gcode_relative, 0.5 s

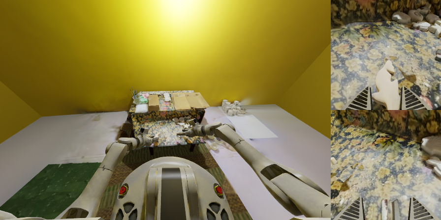R 572 -111 63, 46 56 -69, 64 -74 -18, 69. L 525 118 49, 60 -44 -67, -42 -88 19, 45. Base. Camera 42 24 756, 78 0 -63, 0 -100 -1

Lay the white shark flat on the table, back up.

T1 G91 G1 X-28.8 Y-6.2 Z48.8 A20.3 B10.7 C-8.8 S70.4
T2 G91 G1 X-5.6 Y-26.3 Z50.7 A-21.0 B9.0 C6.1 S33.5
